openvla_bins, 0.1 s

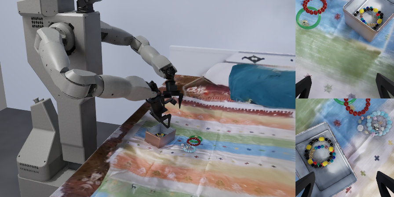R 84 129 1813, 35 83 43, 38 30 -87, 89. L 143 49 2034, 4 96 -27, -100 2 -8, 88. Camera 880, 0 -94 -34

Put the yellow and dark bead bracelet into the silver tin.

done
